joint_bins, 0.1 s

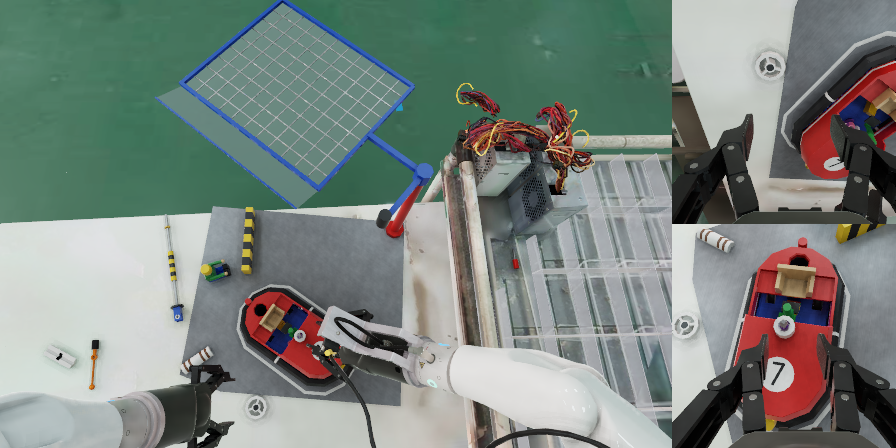R joints 102 -64 -96 53 -59 -45 33, 511 30 140, 19 62 -76, 93 -37 -6, 40. L joints -122 55 106 -82 76 63 139, 397 175 160, 5 -24 -97, 100 8 3, 63. Camera 447 23 918, 34 -3 -94, 3 -100 4

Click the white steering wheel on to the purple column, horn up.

127 131 130 128 132 127 130 134 137 125 128 130 128 120 128 161
